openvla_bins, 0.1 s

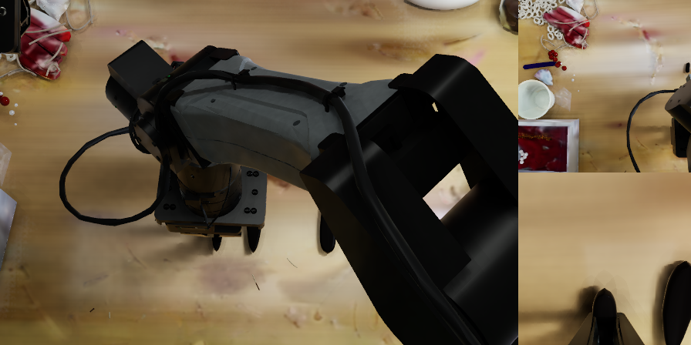R -44 56 720, 0 44 90, 100 5 -2, 11. L -213 -111 466, 1 -7 100, 100 4 -1, 98. Camera 693, -1 -43 -90

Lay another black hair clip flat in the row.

128 128 128 128 128 128 65 128 128 128 128 128 128 255
